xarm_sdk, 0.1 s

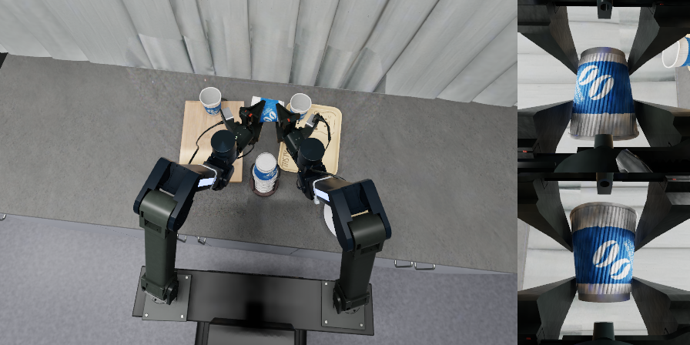R 506 -32 256, 87 49 0, 0 0 100, 60. L 509 13 255, 85 -52 -1, -1 -1 -100, 70. Camera 56 6 1002, 33 1 -94, 6 -100 1
right.set_servo_cartesian([505.8, -32.1, 255.9, 90.0, 0.3, 119.5])
right.set_gripper_position(605)
left.set_servo_cartesian([509.0, 13.4, 255.2, -90.4, -0.6, -121.2])
left.set_gripper_position(714)

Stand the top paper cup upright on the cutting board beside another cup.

right.set_servo_cartesian([505.6, -32.0, 255.9, 90.0, 0.2, 119.5])
right.set_gripper_position(849)
left.set_servo_cartesian([509.1, 13.5, 255.1, -90.4, -0.6, -121.2])
left.set_gripper_position(700)
